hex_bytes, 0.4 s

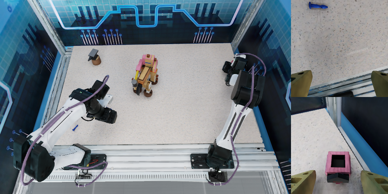R 525 899 728, 35 48 80, 92 0 -40, 57. L -211 812 350, 9 99 11, 96 -6 -27, 75. Camera 933, -2 87 49, 100 2 0

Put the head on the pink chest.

8038038957EF80781460B8008008008008008002F9
